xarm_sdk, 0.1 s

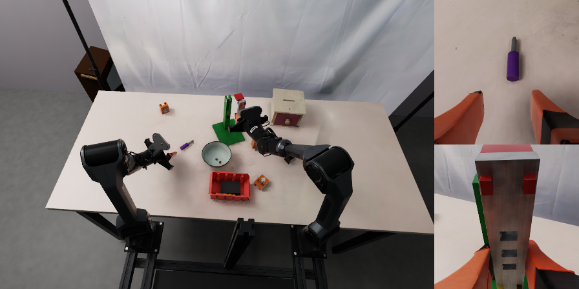R 448 -49 183, 87 36 -35, 39 -92 0, 28. L 344 245 58, 64 -49 -59, -70 -69 -17, 42. Camera -193 48 943, 54 0 -84, 2 -100 2
right.set_servo_cartesian([447.6, -48.8, 183.1, -179.2, -69.8, 22.0])
right.set_gripper_position(238)
left.set_servo_cartesian([344.2, 245.3, 58.2, -164.0, -51.8, -57.9])
left.set_gripper_position(357)

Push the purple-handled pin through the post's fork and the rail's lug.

right.set_servo_cartesian([447.6, -48.9, 183.1, -179.2, -69.8, 22.0])
right.set_gripper_position(0)
left.set_servo_cartesian([349.4, 242.0, 55.9, -171.9, -56.9, -53.3])
left.set_gripper_position(360)
